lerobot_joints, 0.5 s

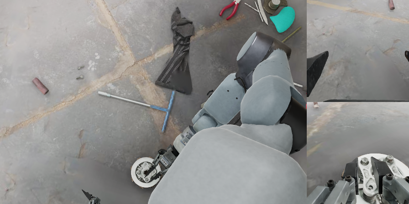R joints -45 50 -71 72 17 36 5, 157 6 58, 20 89 -41, 98 -19 5, 20. L joints 113 -75 -30 -122 -10 15 1, 304 211 234, 81 -12 -58, -14 -99 1, 101. Camera 109 41 1453, 14 -19 -97, -81 -59 0
{"right_j1.pos": -45.3, "right_j2.pos": 49.9, "right_j3.pos": -70.6, "right_j4.pos": 71.8, "right_j5.pos": 16.9, "right_j6.pos": 35.7, "right_j7.pos": 4.8, "right_grip.pos": 20, "left_j1.pos": 113.5, "left_j2.pos": -75.4, "left_j3.pos": -30.3, "left_j4.pos": -122.3, "left_j5.pos": -10.0, "left_j6.pos": 15.3, "left_j7.pos": 0.6, "left_grip.pos": 100}

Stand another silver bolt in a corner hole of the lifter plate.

{"right_j1.pos": -47.1, "right_j2.pos": 42.2, "right_j3.pos": -67.2, "right_j4.pos": 79.3, "right_j5.pos": 15.3, "right_j6.pos": 35.5, "right_j7.pos": 3.2, "right_grip.pos": 58, "left_j1.pos": 113.5, "left_j2.pos": -75.4, "left_j3.pos": -30.3, "left_j4.pos": -122.3, "left_j5.pos": -10.0, "left_j6.pos": 15.3, "left_j7.pos": 0.6, "left_grip.pos": 100}
